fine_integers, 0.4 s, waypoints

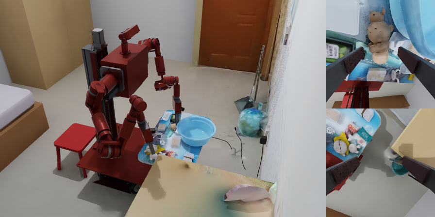R 323 -405 235, 23 5 -97, 60 -79 10, 94. L 321 81 60, 11 -24 -96, 40 -88 26, 73. Camera 784 -1473 1279, -28 78 -56, 94 34 0
32284,-40541,23544,29257,10002,3646,9400,32075,8135,5980,28136,6085,797,7264

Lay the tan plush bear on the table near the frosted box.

32288,-40541,23549,29256,10002,3648,9400,32356,7446,3282,28143,6073,809,7070
